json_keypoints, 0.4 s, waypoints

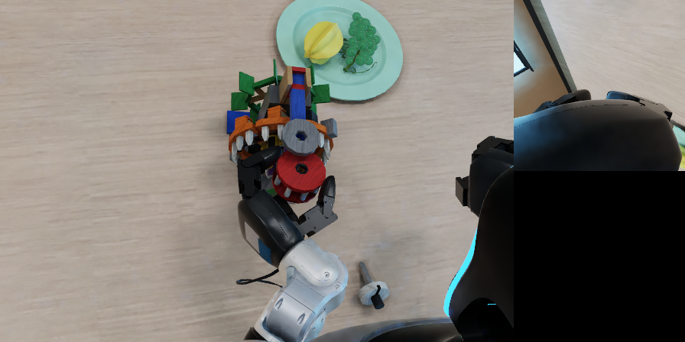R 259 -246 182, 47 -62 -63, 5 73 -68, 18, tips -33 73 132, -33 96 124, -59 42 53. L 259 36 185, 82 -55 13, 57 82 -10, 62, tips 29 48 120, 30 118 123, 54 44 49. Camera 6 210 728, 41 -20 -89, -6 -98 19
{"right": {"points": [202.8, -172.0, 258.5, 258.0, -259.7, 195.1, 259.9, -232.1, 169.7], "thumb": [-32.9, 72.8, 131.8], "index": [-33.3, 96.0, 124.4], "middle": [-59.2, 42.2, 53.2]}, "left": {"points": [160.7, 102.2, 168.9, 282.4, 69.2, 180.8, 236.3, 2.5, 189.3], "thumb": [28.9, 47.5, 119.6], "index": [30.4, 118.1, 122.9], "middle": [54.4, 44.3, 48.7]}}

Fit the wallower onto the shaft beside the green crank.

{"right": {"points": [202.2, -173.6, 259.5, 258.2, -261.9, 196.9, 259.8, -230.3, 168.2], "thumb": [-32.8, 73.6, 131.6], "index": [-32.9, 94.8, 124.1]}, "left": {"points": [181.1, 102.3, 161.2, 289.0, 51.3, 183.7, 267.2, 20.3, 185.9], "thumb": [28.9, 47.8, 119.6]}}
